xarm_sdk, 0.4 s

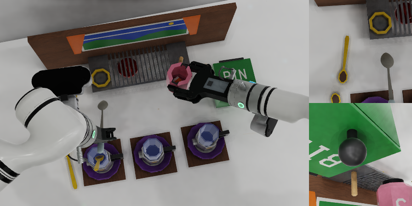R 465 -57 117, 53 68 -50, -78 62 2, 52. L 357 139 117, 10 -10 -99, -6 -99 10, 11. Camera 174 51 929, 29 -5 -96, -16 -99 0
right.set_servo_cartesian([465.0, -56.6, 116.6, 178.0, 59.9, -130.4])
right.set_gripper_position(712)
left.set_servo_cartesian([357.1, 139.0, 116.8, 174.4, -5.9, -2.9])
left.set_gripper_position(153)

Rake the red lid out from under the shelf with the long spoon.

right.set_gripper_position(145)
left.set_servo_cartesian([383.6, 55.6, 104.2, 170.2, 1.5, -2.7])
left.set_gripper_position(0)
